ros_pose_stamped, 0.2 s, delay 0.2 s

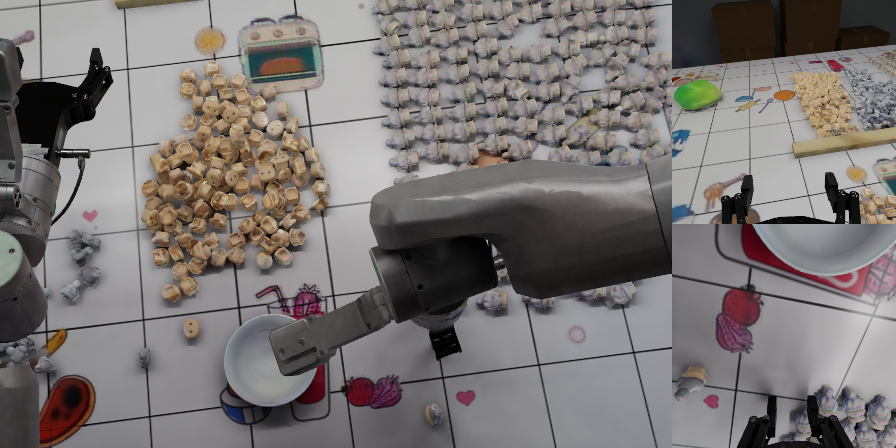R 287 -93 25, 3 -10 -99, 98 21 1, 29. L 563 247 148, 95 -11 -29, -12 -99 -4, 70. Camera 126 27 874, 31 -4 -95, -13 -99 0
right_pose: {position: {x: 0.2874, y: -0.0925, z: 0.0251}, orientation: {x: 0.628, y: 0.776, z: -0.030, w: 0.044}}
right_gripper: {position: 0.0292}
left_pose: {position: {x: 0.5631, y: 0.2472, z: 0.1483}, orientation: {x: 0.801, y: -0.060, z: 0.596, w: 0.022}}
left_gripper: {position: 0.0700}

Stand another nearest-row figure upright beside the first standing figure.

right_pose: {position: {x: 0.2910, y: -0.0911, z: 0.0150}, orientation: {x: 0.626, y: 0.778, z: -0.032, w: 0.042}}
right_gripper: {position: 0.0285}
